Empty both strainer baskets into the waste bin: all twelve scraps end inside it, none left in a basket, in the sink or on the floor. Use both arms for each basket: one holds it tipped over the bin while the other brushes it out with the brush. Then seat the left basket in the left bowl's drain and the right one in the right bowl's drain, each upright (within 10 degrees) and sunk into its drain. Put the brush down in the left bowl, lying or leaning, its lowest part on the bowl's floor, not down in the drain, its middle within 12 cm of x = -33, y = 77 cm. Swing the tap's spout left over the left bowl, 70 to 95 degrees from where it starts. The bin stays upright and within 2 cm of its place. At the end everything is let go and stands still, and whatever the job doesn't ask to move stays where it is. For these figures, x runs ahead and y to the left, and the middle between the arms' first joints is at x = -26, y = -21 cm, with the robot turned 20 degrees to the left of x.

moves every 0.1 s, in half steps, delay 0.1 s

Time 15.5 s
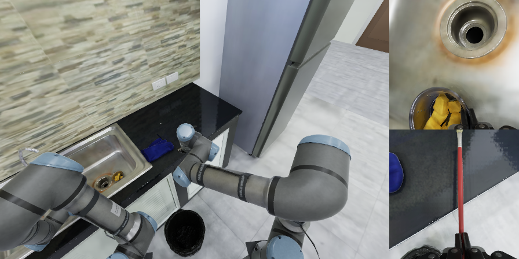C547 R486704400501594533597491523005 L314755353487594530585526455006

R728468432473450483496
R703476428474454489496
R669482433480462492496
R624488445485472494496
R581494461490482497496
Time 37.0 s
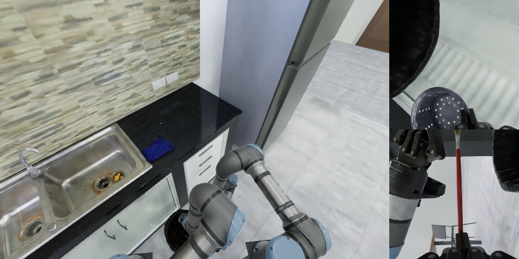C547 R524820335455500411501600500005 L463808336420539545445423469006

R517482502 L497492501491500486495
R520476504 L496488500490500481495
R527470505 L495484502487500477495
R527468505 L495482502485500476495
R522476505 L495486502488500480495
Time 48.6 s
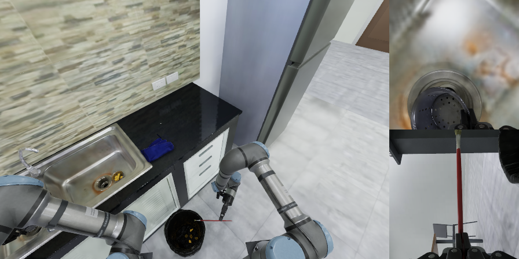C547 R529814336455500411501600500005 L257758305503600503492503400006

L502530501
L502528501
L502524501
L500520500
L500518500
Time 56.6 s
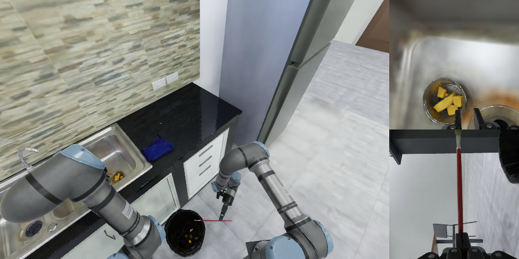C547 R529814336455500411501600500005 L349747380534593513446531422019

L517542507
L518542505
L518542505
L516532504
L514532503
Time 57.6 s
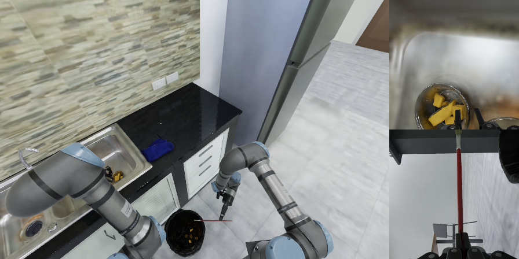C547 R529814336455500411501600500005 L352757382534593513446531422019

L510518503
L508516502
L508514502
L507510499
L507506499
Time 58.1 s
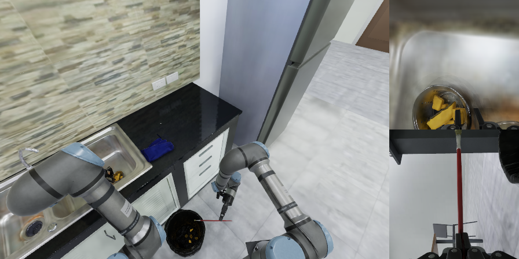C547 R529814336455500411501600500005 L353760382534593513446531422019

L505504498498500499482
L504504500498500499482
L504504500498500499482
L503502499
L500502500500500500494
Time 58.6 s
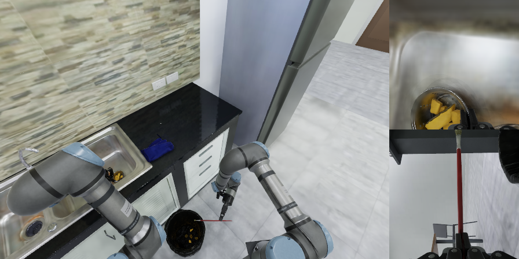C547 R529814336455500411501600500005 L354760382534593513446531422007

L501502498500500500494
L501490498500500500494
L501476498
L501478498
L500466500
L497460501
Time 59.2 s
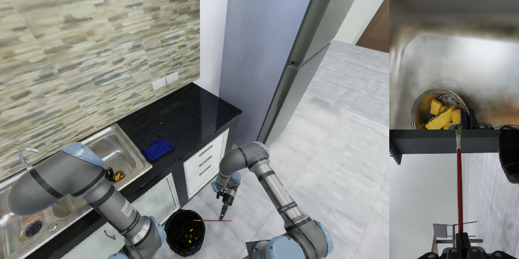C547 R529814336455500411501600500005 L354759382535593512446531422006

L496466503
L496474503
L496482503
L497488501
L497492501
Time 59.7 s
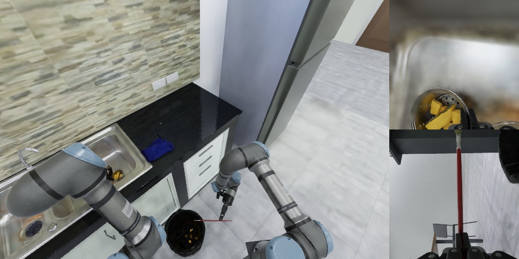C547 R529814336455500411501600500005 L354756382535593512446531422006

L497494501
L497496501
hold
hold
hold
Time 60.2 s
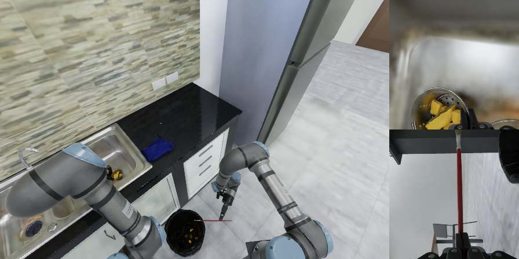C547 R529814336455500411501600500005 L354754382534593513446531422006

hold
L504492502
L514466503501500503494
L532426503503502508494
L555378502504502514494
L581336497506504519495
L606302488508504523494
L628280475511504526495
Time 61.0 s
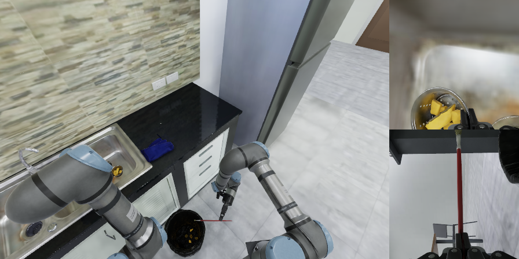C547 R529814336455500411501600500005 L359741383530594514444530423006

L606328474509502521495
L622326462511502522495
L633330448511502522495
L648326433513502523495
L657332420515502524495
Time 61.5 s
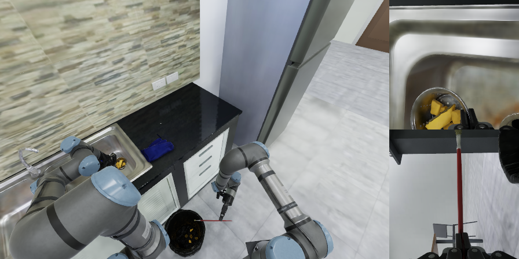C547 R529814336455500411501600500005 L376712379518596520439527425006

L655350412515502524495
L641374412516502522495
L618404422514502516495
L587434437510502512495
L556462457505502507495
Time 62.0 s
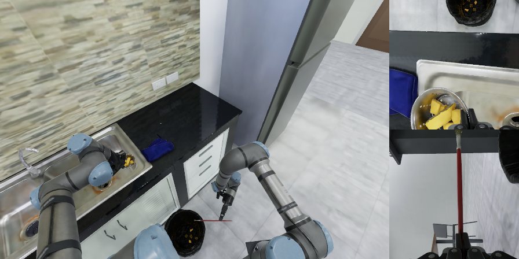C547 R529814336455500411501600500005 L398690367507596527435525428006

L534480475
L518492487
L508498493
L505502496
L504502497
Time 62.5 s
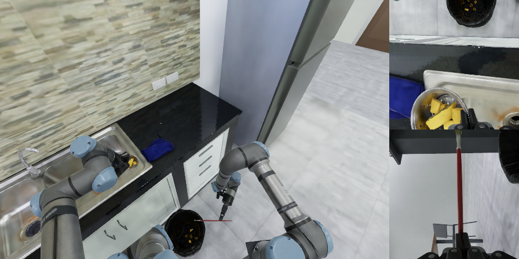C547 R529814336455500411501600500005 L403686363505596529434525429006

L503504499
L501502498
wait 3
L523514508502500496495
L587548523507504488495
L677592532510508476495
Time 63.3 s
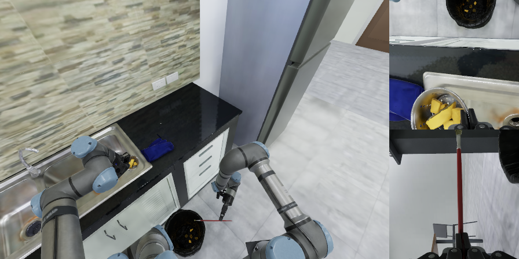C547 R529814336455500411501600500005 L404687363506596529434525429006

L771632522511512463495
L738612512508512468495
L773622479504514462495
L702588473501510471495
L709588450498512470495
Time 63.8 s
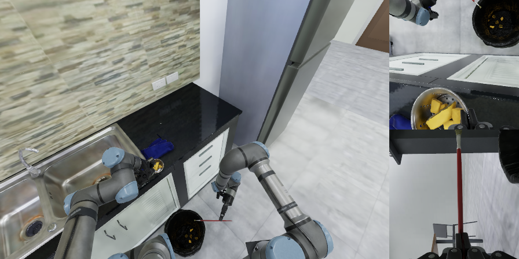C547 R529814336455500411501600500005 L436702366522592532436538434006

L678572445498510474495
L632552454499508481495
L585534468498506487495
L546518481499502493495
L523508492
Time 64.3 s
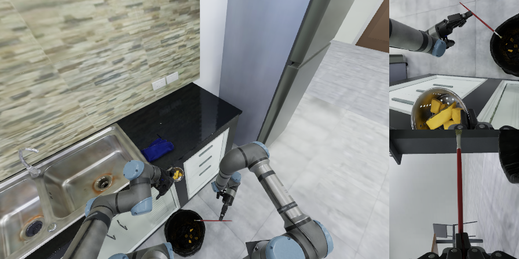C547 R529814336455500411501600500005 L460712359534589530437545437006

L511504497
L505502498
hold
hold
hold
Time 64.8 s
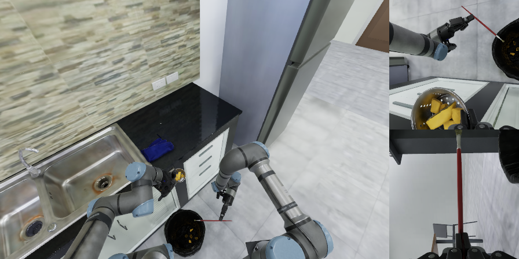C547 R529814336455500411501600500005 L462713358535589530438546436006

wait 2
L498502504499502502495
L498512508498504504495
L497528514499506506495
L495548522497510510495
L493572530498514512495
L493598535496520516495
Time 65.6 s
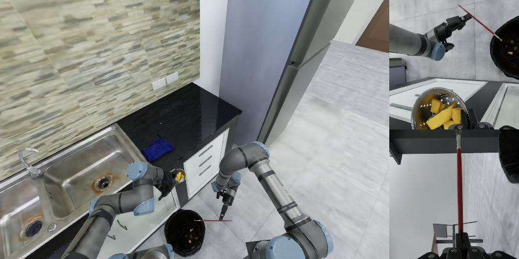C547 R529814336455500411501600500005 L462717360534590529436544438006

L494622537494524520495
L497646537493528521495
L498668533493532526495
L501686523492534528495
L503704511491536529495
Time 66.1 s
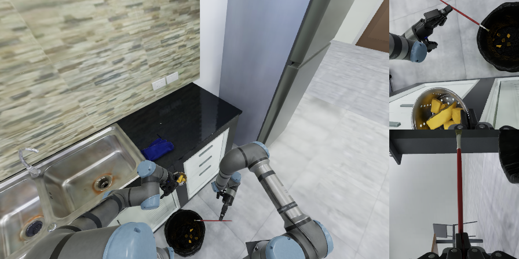C547 R529814336455500411501600500005 L461735365528594522424535445006

L506716497491538529495
L506724480491540529495
L506728463491542529495
L505728444491542529495
L503724429491542529495
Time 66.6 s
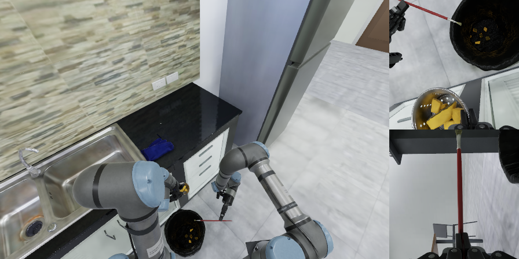C547 R529814336455500411501600500005 L462768364517598513410521461006

L500714414491540529495
L497700403492538528495
L493682397491536525495
L491660396492534523495
L489638401493530521495
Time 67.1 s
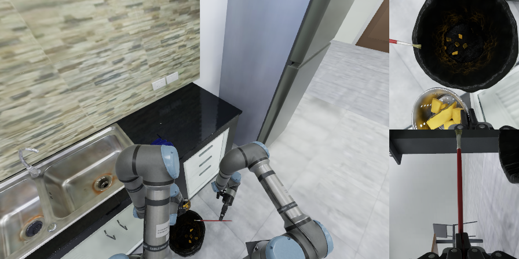C547 R529814336455500411501600500005 L462799352504600506402505479006

L488614410495526518495
L487590425494522515495
L490564445497516510495
L492540464498510508495
L495522479498506504495
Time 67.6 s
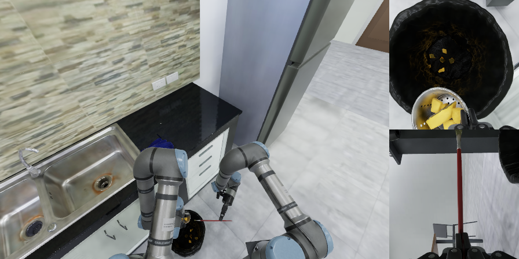C547 R529814336455500411501600500005 L461816339496600503400496492006

L497512489
L498506495
hold
hold
hold
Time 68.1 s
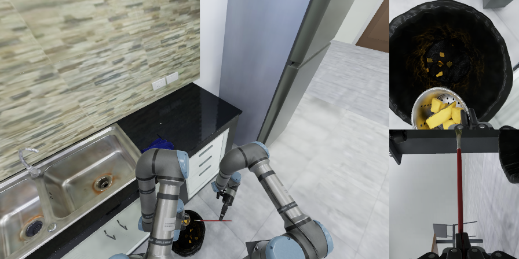C547 R529814336455500411501600500005 L460818337495600503400495494006

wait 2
R491500500 L502496501509500514495
R479500500 L502492501517500527495
R469500499 L502488501524500540495
R462500500498502499496 L503486499528500546495
R457500500 L503484499530500550495
R456500502 L505484498532500551495
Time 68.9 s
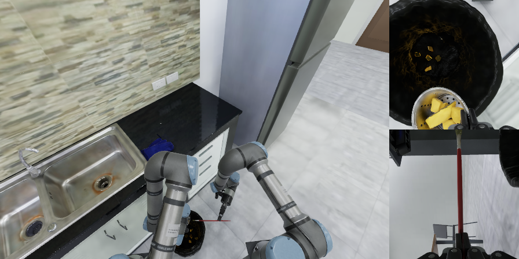C547 R526814336454500411501600499005 L460817337481597511402481493006

R454500501 L505484498533500553495
R454500501 L506484497533500553495
R454500501 L508486497533502553495
R455502499500502500496 L509486496533502553495
R455502499 L511486497533502553495
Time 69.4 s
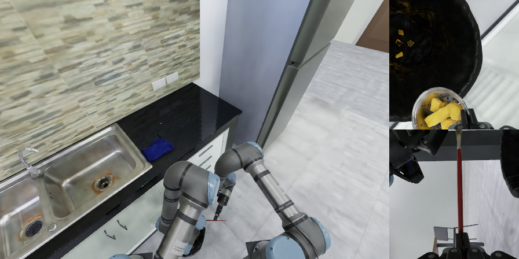C547 R520814336454500411501600499005 L461815337455585526411456488006

R455502499 L511486497533502553495
R456504506 L509488496528502546495
R458508512 L508490497523502537495
R464508513 L505492498516502526495
R465510515 L505494498514502521495
